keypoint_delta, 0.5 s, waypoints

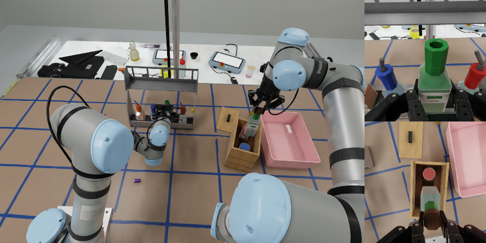R 327 589 537, 0 100 0, 97 0 -25, 29. L -69 793 707, 5 47 88, 100 0 -6, 47. Camera 949, 1 78 63, 100 -1 0

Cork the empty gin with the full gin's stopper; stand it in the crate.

R498538499528499494471499507 L501526525459499503538499498
